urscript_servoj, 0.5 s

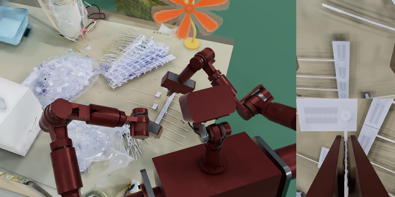R joints -19 94 67 -70 25 97 56, 541 -87 73, 20 28 -94, -42 -84 -34, 1. L joints -38 89 31 -105 -85 50 119, 377 71 56, 16 -16 -97, 70 72 0, 74. Camera -138 226 1161, 52 -16 -84, -29 -96 0
servoj([-0.3388, 1.6398, 1.1639, -1.2219, 0.4442, 1.6898, 0.9737]) # right
rq_move(251) # right
servoj([-0.6666, 1.5573, 0.5412, -1.8285, -1.4887, 0.8678, 2.0754]) # left
rq_move(1) # left

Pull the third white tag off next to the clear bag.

servoj([-0.4191, 1.7036, 1.2371, -1.2838, 0.3880, 1.6880, 1.2743]) # right
rq_move(255) # right
servoj([-0.7068, 1.5346, 0.5069, -1.8530, -1.5918, 0.9193, 2.1371]) # left
rq_move(0) # left
